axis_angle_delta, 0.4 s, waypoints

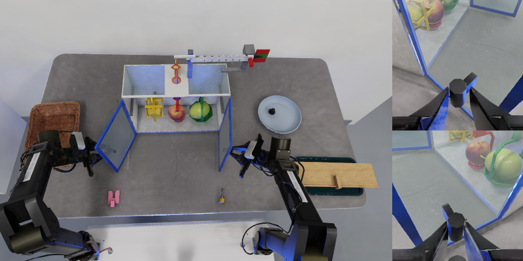R 320 -204 137, 44 73 -52, 86 -51 1, 17. L 330 252 138, 34 -79 -51, -92 -40 1, 22. Camera 7 -18 1002, 42 -6 -91, -3 -100 5

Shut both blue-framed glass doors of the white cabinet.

right position: -0.1 1.6 0.0; rotation: 0.11 -0.02 -0.99 4.4; gripper: 1.1
left gripper: 1.5
